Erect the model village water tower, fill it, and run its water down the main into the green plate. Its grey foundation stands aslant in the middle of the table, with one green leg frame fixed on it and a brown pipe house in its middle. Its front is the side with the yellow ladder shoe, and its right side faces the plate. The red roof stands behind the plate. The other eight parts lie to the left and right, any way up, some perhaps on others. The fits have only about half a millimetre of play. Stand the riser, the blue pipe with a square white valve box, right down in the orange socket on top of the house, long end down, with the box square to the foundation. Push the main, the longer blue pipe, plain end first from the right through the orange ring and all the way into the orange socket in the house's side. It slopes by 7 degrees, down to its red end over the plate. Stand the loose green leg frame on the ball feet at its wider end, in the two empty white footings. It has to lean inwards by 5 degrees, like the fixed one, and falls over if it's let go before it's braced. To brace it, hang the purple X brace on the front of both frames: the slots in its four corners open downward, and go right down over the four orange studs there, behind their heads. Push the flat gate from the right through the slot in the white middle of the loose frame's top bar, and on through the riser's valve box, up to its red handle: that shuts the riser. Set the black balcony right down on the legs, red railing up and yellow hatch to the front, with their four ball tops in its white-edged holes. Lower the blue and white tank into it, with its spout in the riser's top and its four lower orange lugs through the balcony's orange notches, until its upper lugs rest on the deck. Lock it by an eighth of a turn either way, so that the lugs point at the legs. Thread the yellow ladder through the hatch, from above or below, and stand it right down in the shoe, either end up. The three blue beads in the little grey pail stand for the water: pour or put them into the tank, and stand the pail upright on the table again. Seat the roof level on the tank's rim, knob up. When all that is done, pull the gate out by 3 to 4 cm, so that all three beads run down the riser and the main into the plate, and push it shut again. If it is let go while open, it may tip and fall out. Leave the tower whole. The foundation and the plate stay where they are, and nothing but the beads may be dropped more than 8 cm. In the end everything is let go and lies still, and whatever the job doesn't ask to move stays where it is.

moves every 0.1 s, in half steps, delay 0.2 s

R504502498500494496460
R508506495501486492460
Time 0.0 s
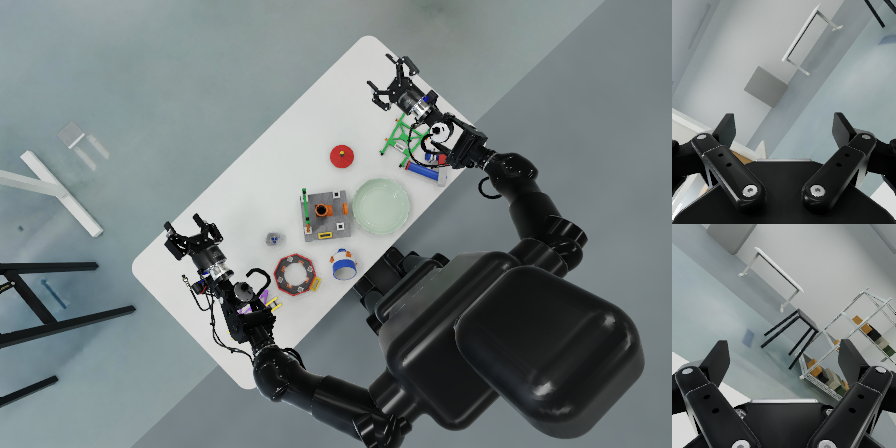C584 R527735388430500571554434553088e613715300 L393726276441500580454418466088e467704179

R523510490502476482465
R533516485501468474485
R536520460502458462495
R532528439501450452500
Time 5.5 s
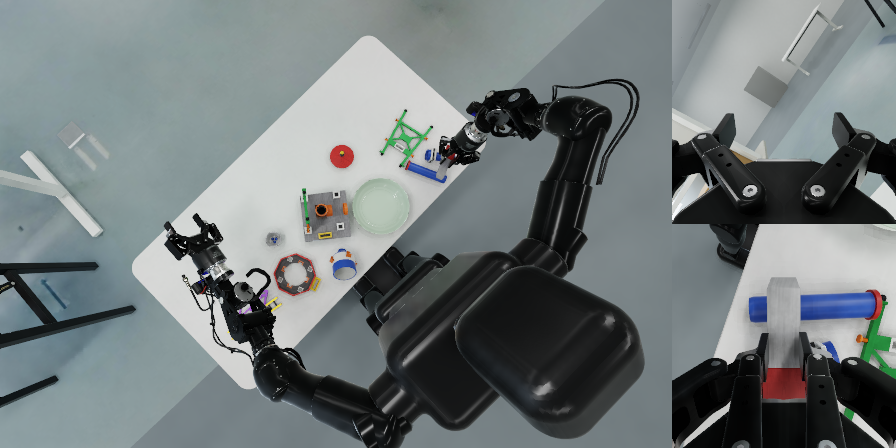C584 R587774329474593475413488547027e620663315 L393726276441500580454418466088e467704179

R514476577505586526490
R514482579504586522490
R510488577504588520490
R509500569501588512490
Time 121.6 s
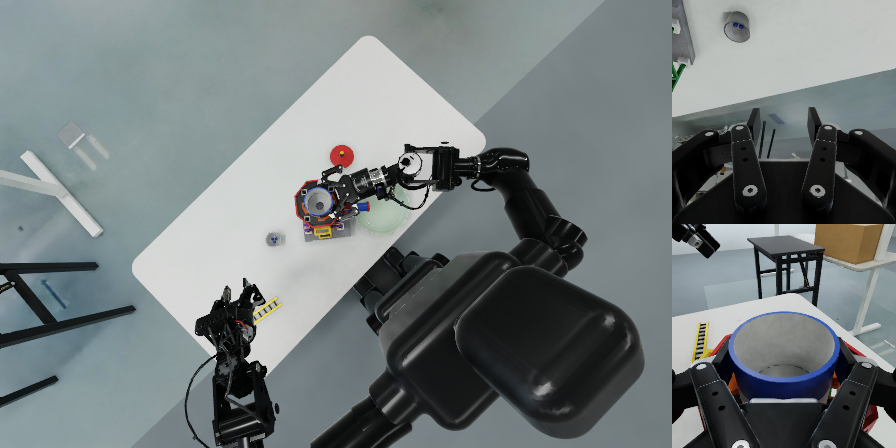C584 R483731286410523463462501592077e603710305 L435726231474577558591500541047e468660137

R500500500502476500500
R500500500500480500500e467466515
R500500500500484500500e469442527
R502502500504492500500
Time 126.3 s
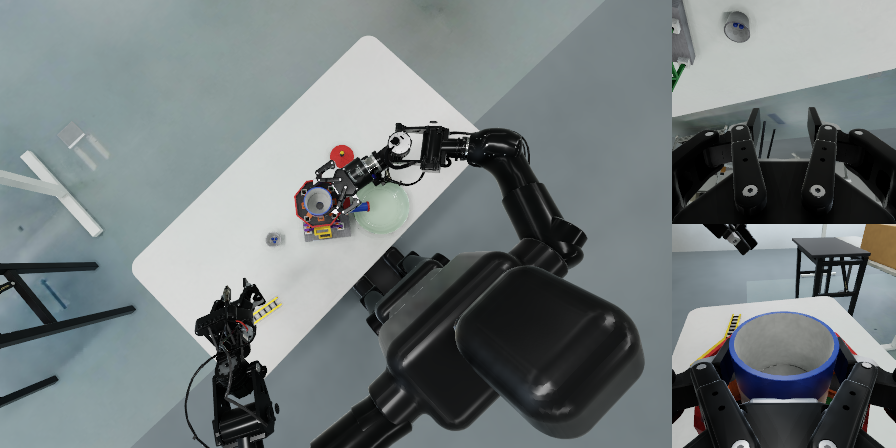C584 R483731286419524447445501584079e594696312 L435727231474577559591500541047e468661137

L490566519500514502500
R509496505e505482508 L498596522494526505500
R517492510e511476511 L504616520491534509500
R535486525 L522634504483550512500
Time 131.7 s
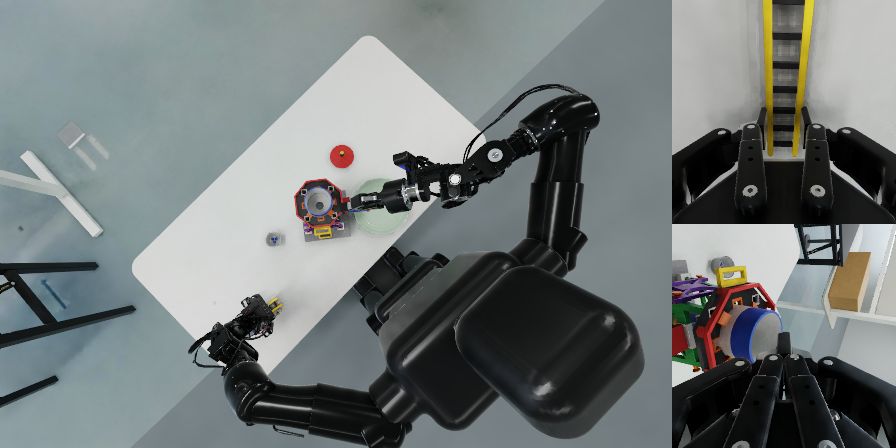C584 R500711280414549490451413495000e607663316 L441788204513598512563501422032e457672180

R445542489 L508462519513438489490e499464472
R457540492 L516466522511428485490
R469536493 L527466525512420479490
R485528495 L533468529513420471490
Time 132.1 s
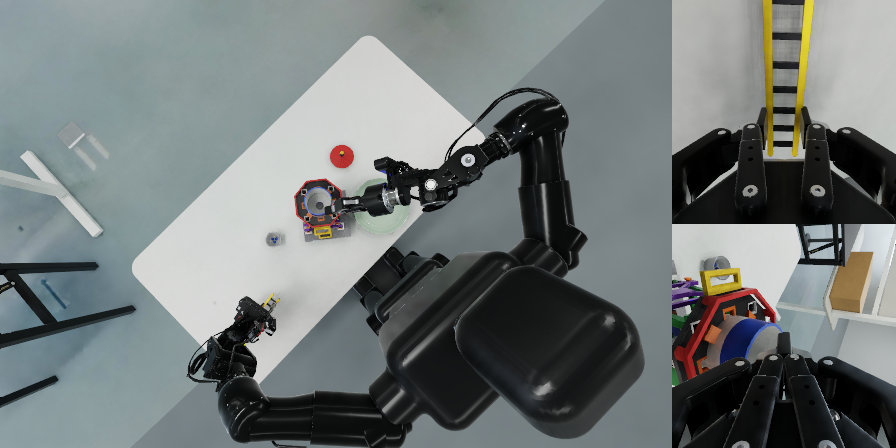C584 R490718278414549490451413495000e597668316 L443781207513596524589499455032e457666174

R494520499 L537474524513420467490
R498510500 L538480520510422461490
R500504500 L540486516508424459490
L535490513506426457490
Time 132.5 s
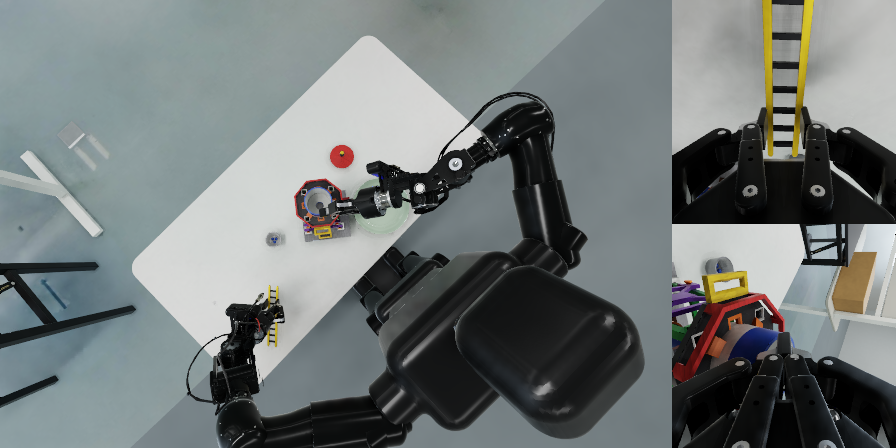C584 R488722278414549490451413495000e594670316 L450775213516591539598481503032e457664166

L537492508504426455490
L531494505503426453490
L530494501503426453490
L528498497501428452490
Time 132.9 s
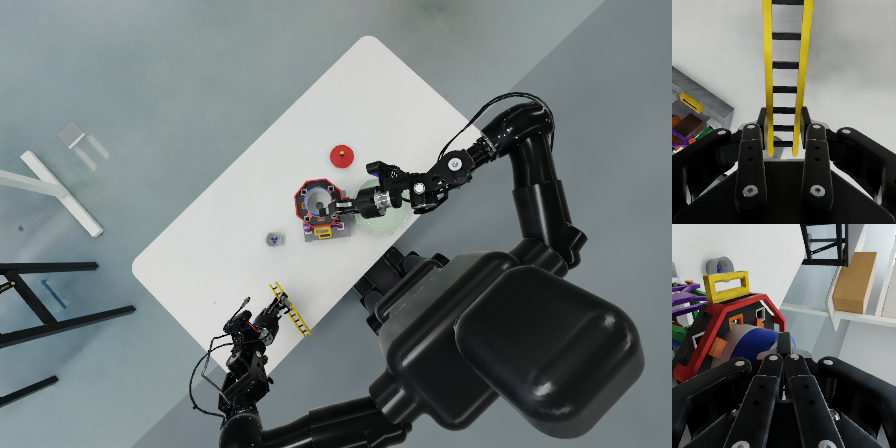C584 R488722278414549490451413495000e594671316 L458772218518582555566449555032e458665158

L532498497501428450490
L536500502501430450490
L543502506501432448490
L552502517504434443490
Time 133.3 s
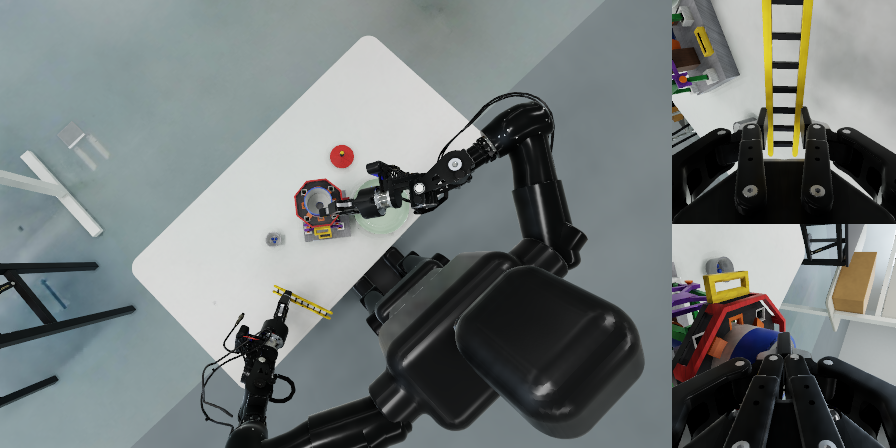C584 R488722278414549490451413495000e594671316 L462771219514576564516435574032e459668153

L561502526506436441490e503534490
L570500539510440439490e502544498
L577500545512442437490
L577500551514444434490
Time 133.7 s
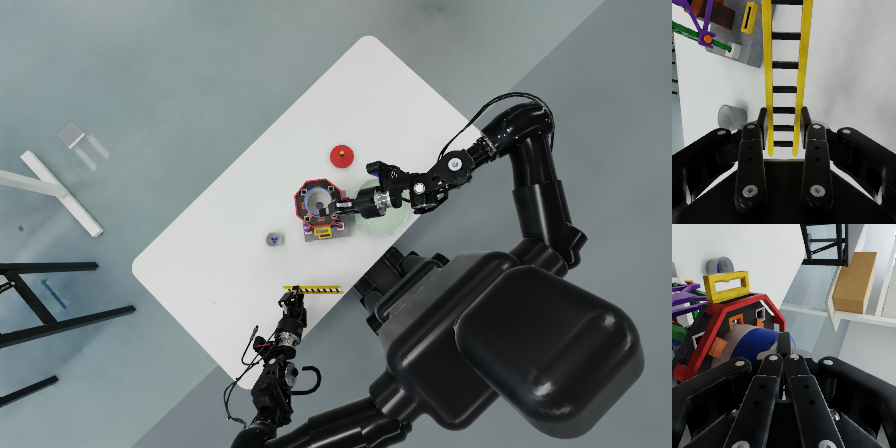C584 R488722278414549490451413495000e594671316 L471770225510567573455437564032e460673151

L576498555516444434490
L567504550514444434490
L563510544512444435490e524584500
L550522555514448442490e534598503
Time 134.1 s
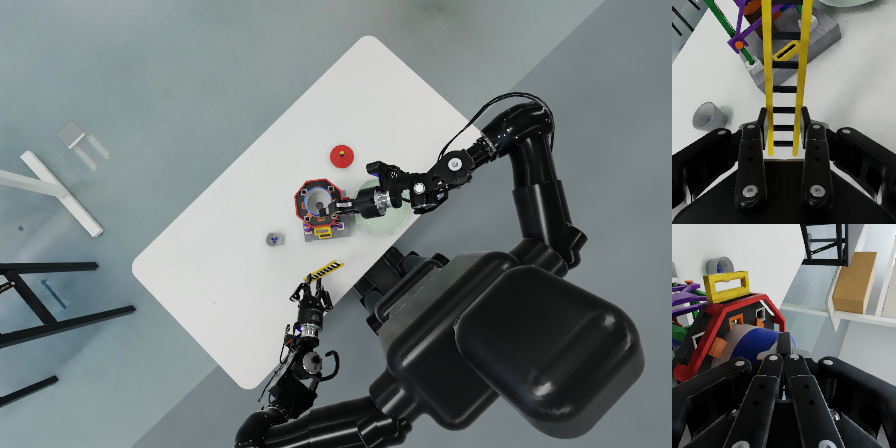C584 R488722278414549490451413495000e594671316 L482770235504556583411464528032e461684154

L540534562517450446490
L525532572521474468490
L514520579527494489490
L499514568522500502490e540562518
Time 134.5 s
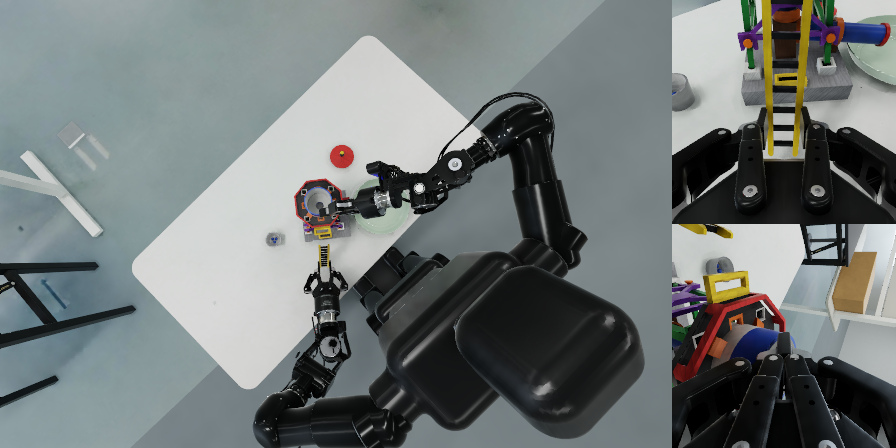C584 R488722278414549490451413495000e594671316 L489774247493546588400500492032e466701157

L502512556518500502490e539554510
L503514534512498499490
L504510524508500499490
L504500516
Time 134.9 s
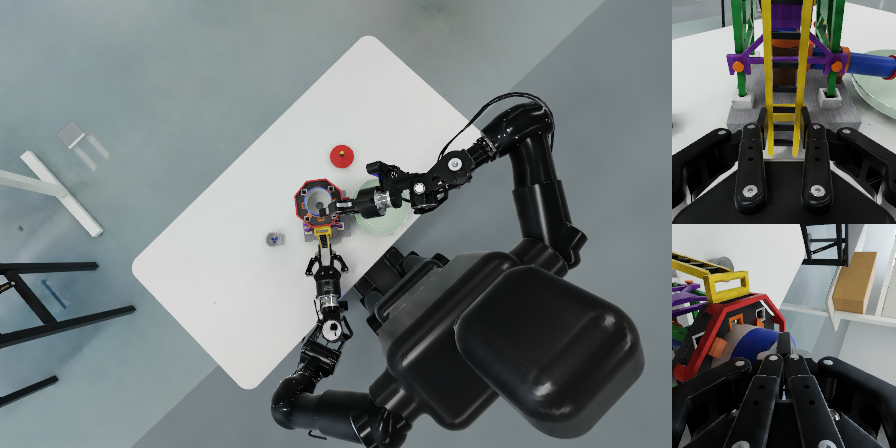C584 R488722278414549490451413495000e594671316 L489777259491532594401502490032e473713162

L501500506
hold
hold
L502496502
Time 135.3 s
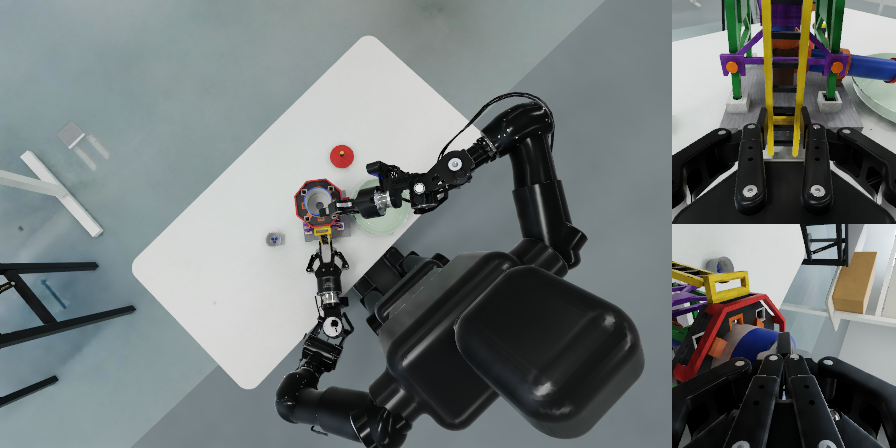C584 R488722278414549490451413495000e594671316 L489778261491531595401502490032e475715163

L502496502
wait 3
L500496504500500500507
L501492506
L499490506502502500500
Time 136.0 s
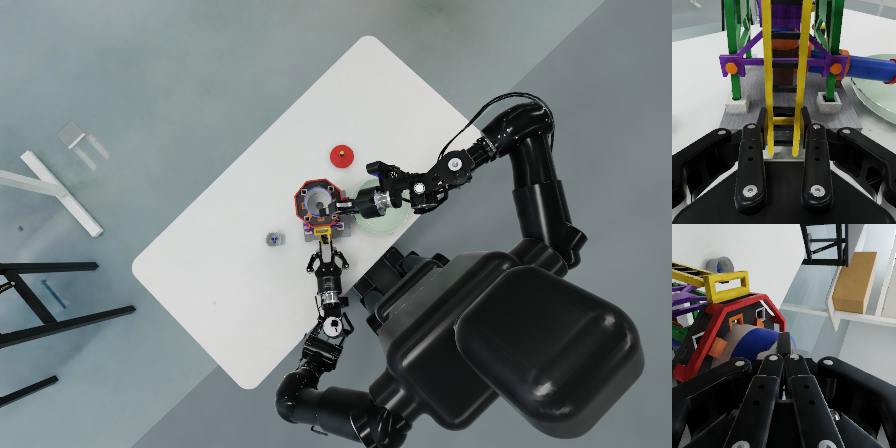C584 R488722278414549490451413495000e594671316 L489777261492530595401503490032e475715163

L496490504
L494490505502500502500e507504487
L496490504e511508485
L502492498
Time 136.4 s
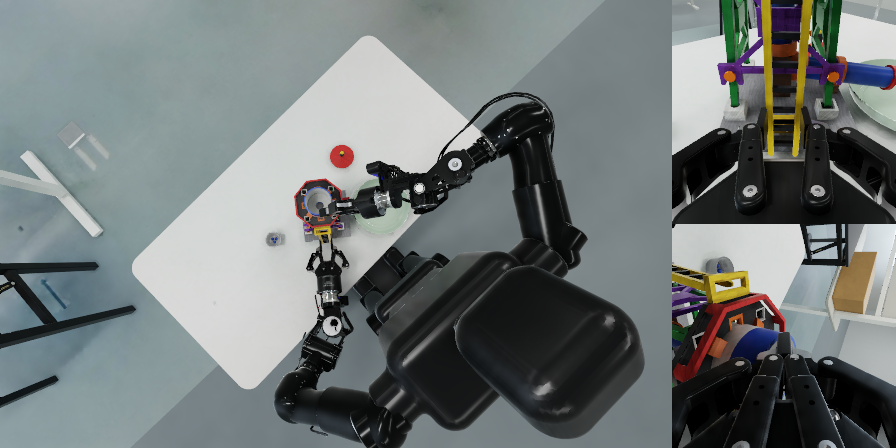C584 R488722278414549490451413495000e594671316 L489775263492528596400502491032e474714163

L502490498
L500492500
L500490502
L498486502
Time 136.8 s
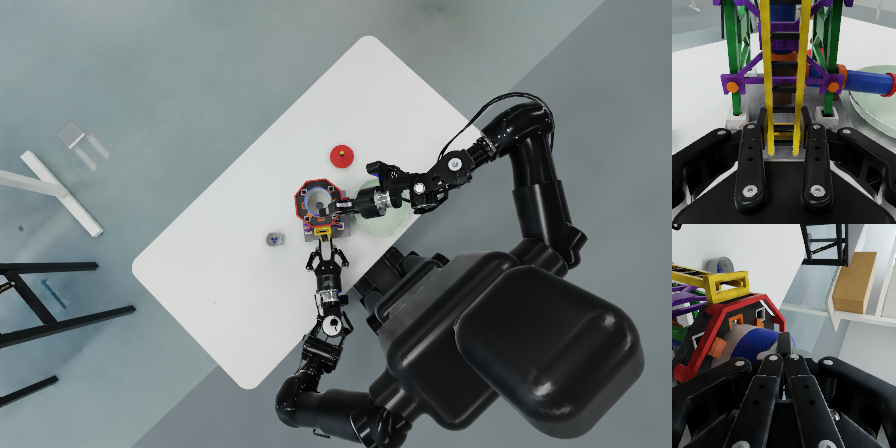C584 R488722278414549490451413495000e594671316 L489774263492529595400503491032e475715161

L498486502e507502485
L498484504e508504483
L502490498
L502494496
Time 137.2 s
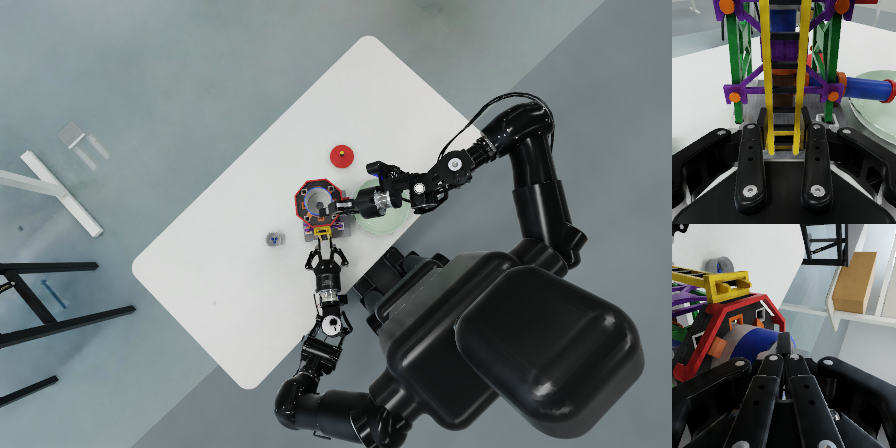C584 R488722278414549490451413495000e594671316 L489770264492528596400502491032e475714160

L500492498
L500488500
L500488502
L498486504e505502489
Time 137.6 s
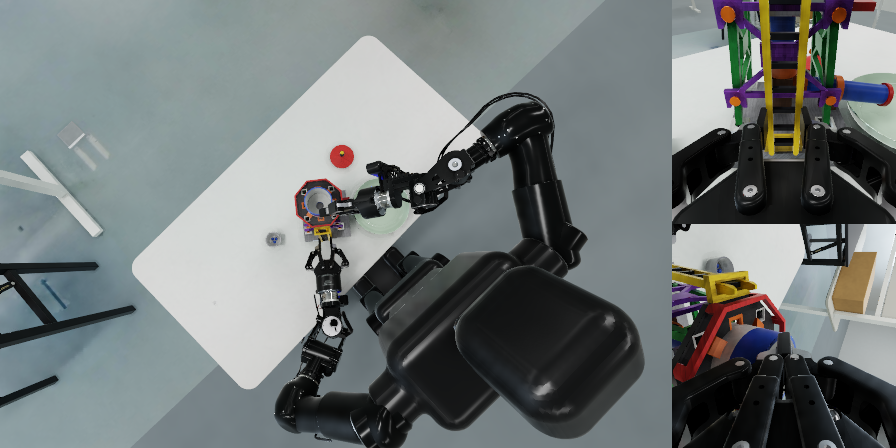C584 R488722278414549490451413495000e594671316 L489769263492529595400503491032e475714158

L498488502502500500500e507502487
L500494498
L500500502506500499500
L499498510510500501500
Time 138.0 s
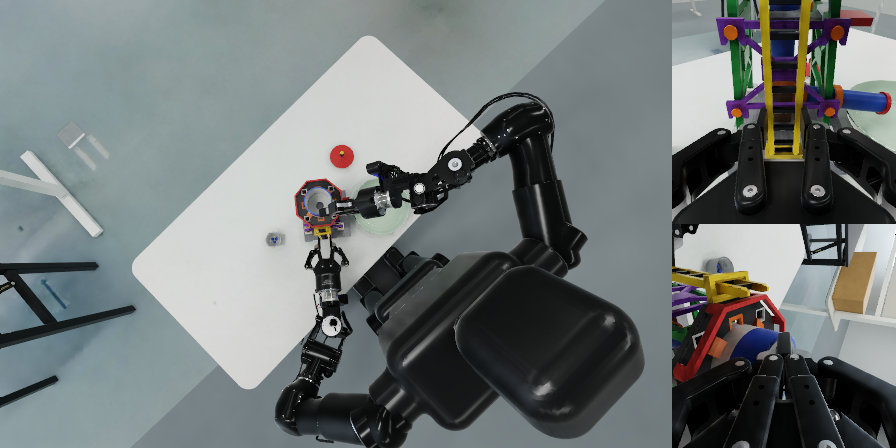C584 R488722278414549490451413495000e594671316 L489767264492528596400503491032e476714157

L497502512512500501500
L497500514514500501500
L499508508508498501500e520520504
L500514502e516514498
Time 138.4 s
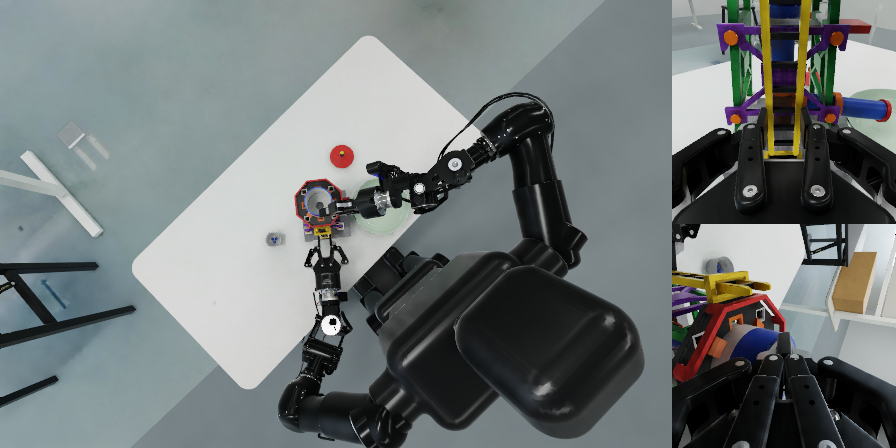C584 R488722278414549490451413495000e594671316 L489766266493519598400503492032e477716158

L500512498
L500506498
hold
hold
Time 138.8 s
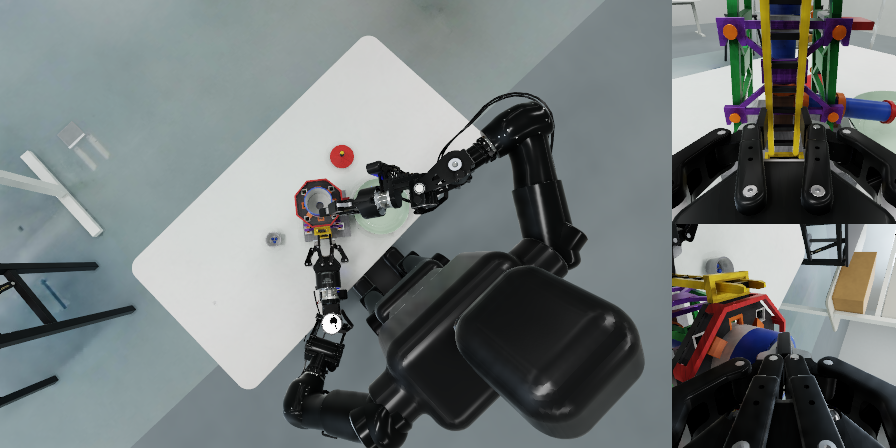C584 R488722278414549490451413495000e594671316 L488767267492518598400502491032e479718158

L500502498
L502504498
L502506498
L500508498
L500508500
L500510500
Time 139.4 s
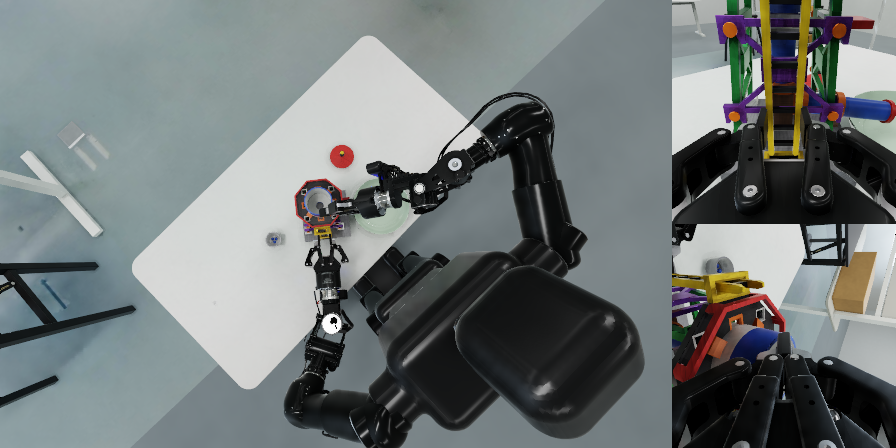C584 R488722278414549490451413495000e594671316 L489768266492518598400502491032e480718159

L500510498
L502508498
L502508498498500500514
L500510500
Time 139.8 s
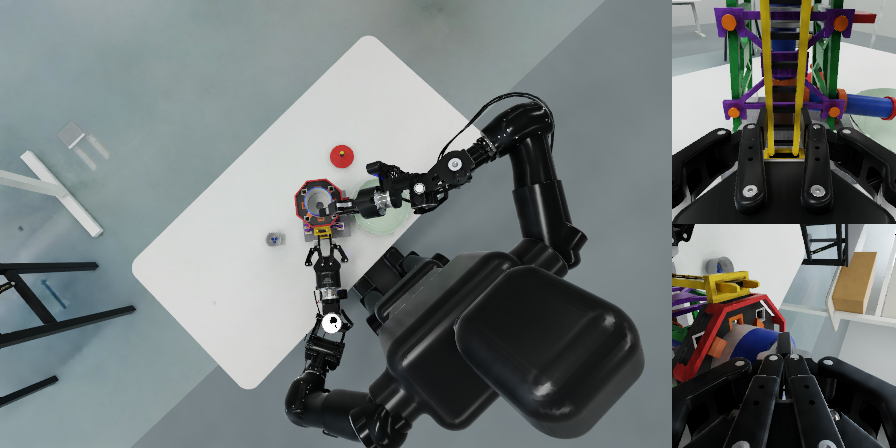C584 R488722278414549490451413495000e594671316 L488769267492518598400502491032e480719159

L500512500498500500496
L502510500500500498493
L504504500500502498493
L502504498
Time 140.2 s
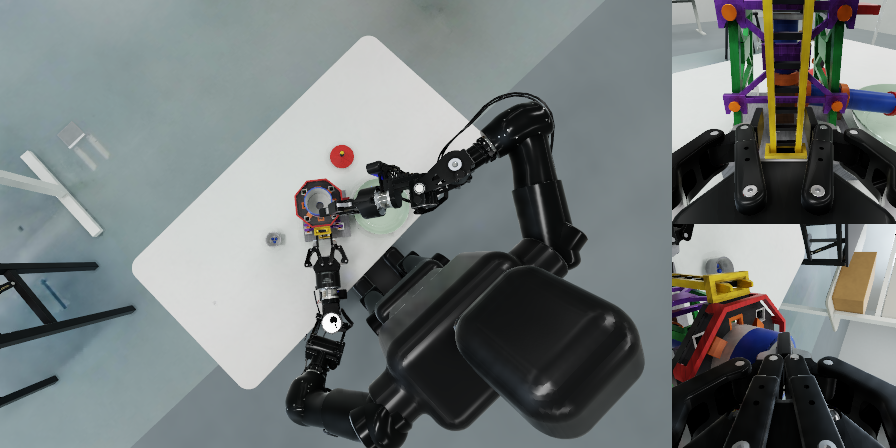C584 R488722278414549490451413495000e594671316 L488771267491518598400503491035e481719159

hold
hold
hold
R504490500 L500502500500500502511
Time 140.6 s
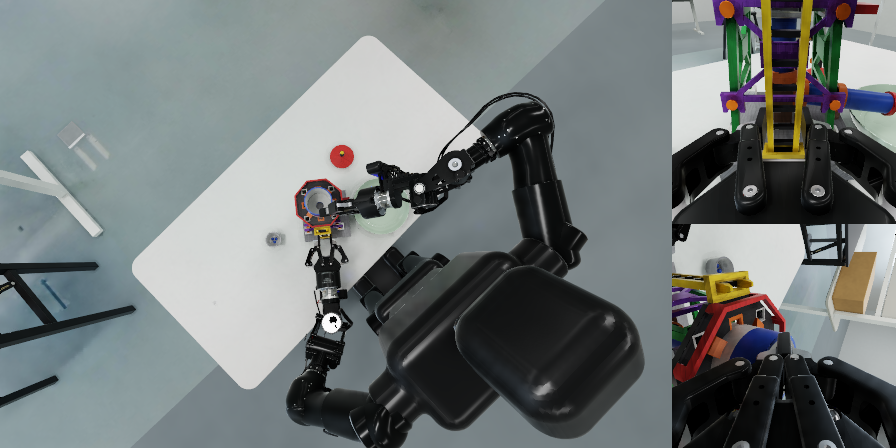C584 R488722278414549490451413495000e594670316 L489771266492519598400503491034e481720160

R508478501 L500500500500500502511
R525460508 L500500500500500500508
R541448512
R553456547500510500500 L503496490
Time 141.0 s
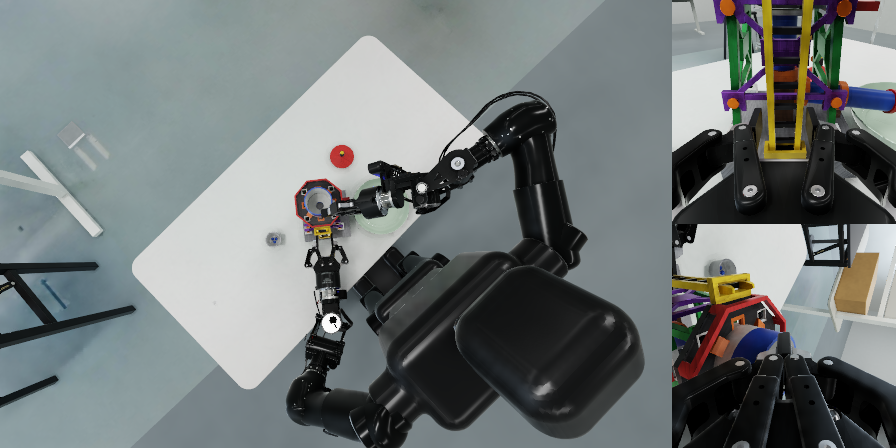C584 R490720278414550490450414495000e596669316 L488772266492519598400502491044e481719159

R556468581500518500500 L504494478
R556482613502526500500 L499490454500502504500
R557494627502532498500 L496484436499502508500
R560506633504536498500 L473470434497512534500
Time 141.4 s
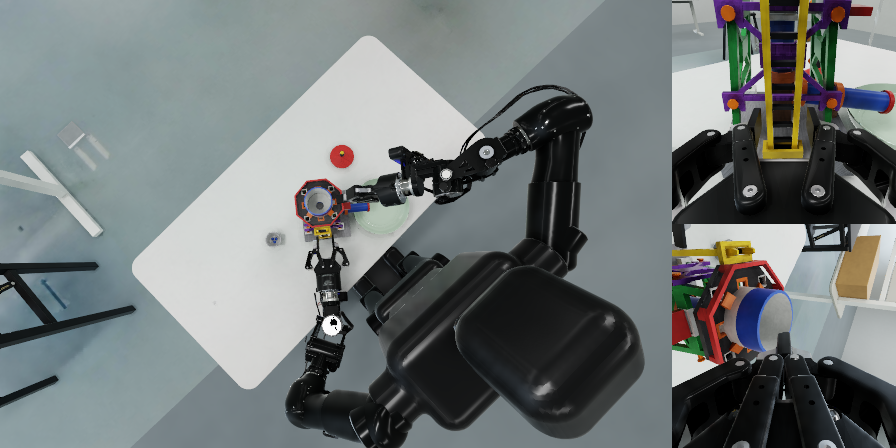C584 R501713289414551496449414499000e610664316 L489770264493518598400502492045e480718157

R564510632506534497500 L456456440498522557500
R569510630510534497500 L440456448493526575525
R573508629510534497500 L445458451490530583525
R577504625512534497500 L448468459486530584517e474428462
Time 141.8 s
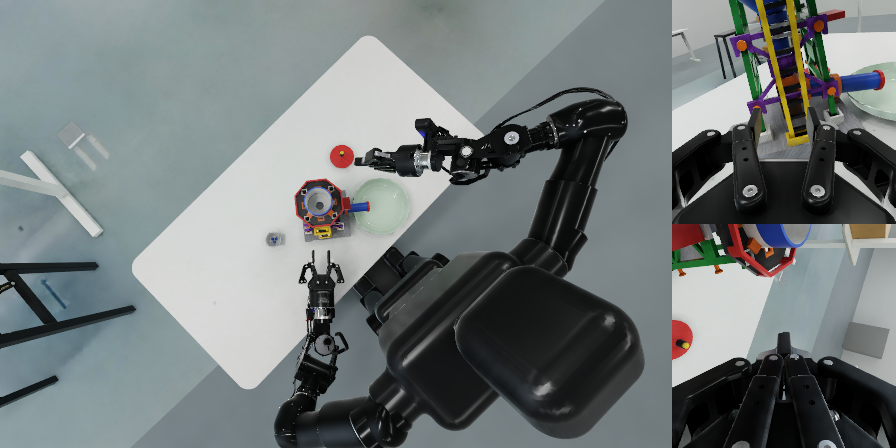C584 R515715317418553520448415510000e626662313 L484762251501518598406467507054e474707147

R579500625512534499500 L450480467482530584500e483434468
R578494617510534499500 L457496474482528584500
R578492613510536499500 L458504482482526584500
R568490596510532499500 L461508494484520584500
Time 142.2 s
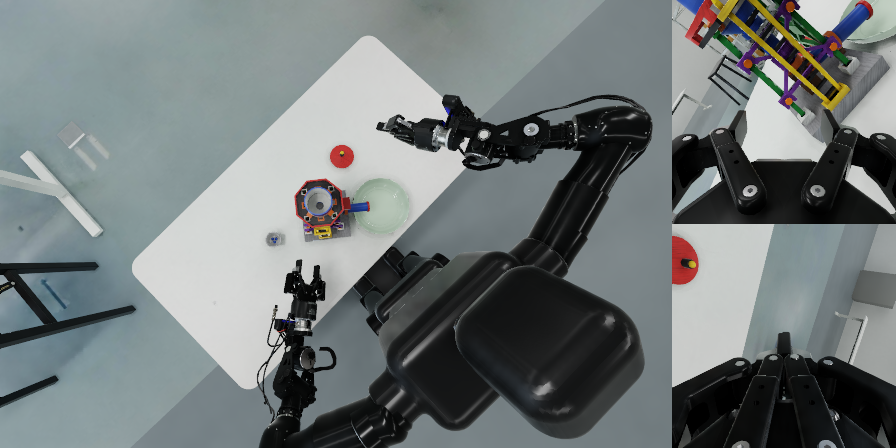C584 R530716341426553542449416517000e635661309 L476758244508532594446422531070e469695142

R560492580508528501500 L466510501486518586500
R549492563504524502500 L477510508491516587500
R543492552504520500500 L481508514497516587500
R530492535504512500500 L490516517496514585500
